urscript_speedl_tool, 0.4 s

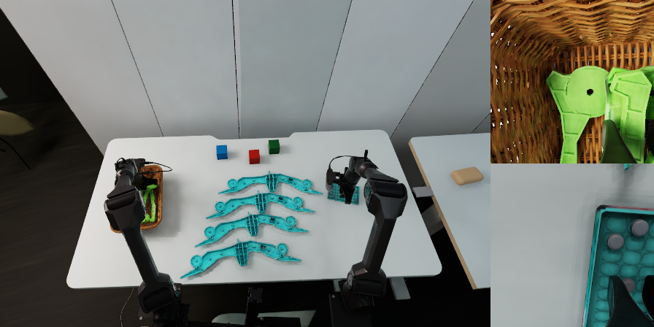R 402 1074 563, 1 100 0, 18 0 98, 21. L -470 1054 582, -12 98 13, 99 11 9, 26. Camera 1095, -1 83 56, 100 2 0

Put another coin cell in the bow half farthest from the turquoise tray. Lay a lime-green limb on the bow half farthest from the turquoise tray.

speedl(in_tool([-0.001, 0.000, 0.001, 0.02, 0.01, -0.01]), a=5) # right
rq_move(209) # right
speedl(in_tool([-0.002, 0.000, 0.002, 0.00, -0.01, 0.00]), a=5) # left
rq_move(198) # left
